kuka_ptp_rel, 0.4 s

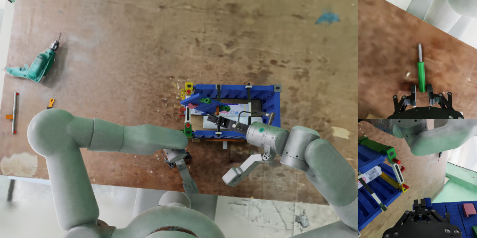R joints 95 59 -67 -113 16 -23 67, 372 -46 360, 22 69 -69, 2 71 71, 4. L joints -94 24 118 -113 -23 21 -53, 226 18 15, -21 -15 -97, -56 83 0, 21. Camera 265 32 1150, 12 2 -99, 16 -99 0

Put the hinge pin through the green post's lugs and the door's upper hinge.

R: GRIP(0.1)
L: PTP_REL {A1 -0.01, A2 -0.08, A3 -0.04, A4 0.16, A5 0.03, A6 -0.05, A7 -0.01}
L: GRIP(12.8)
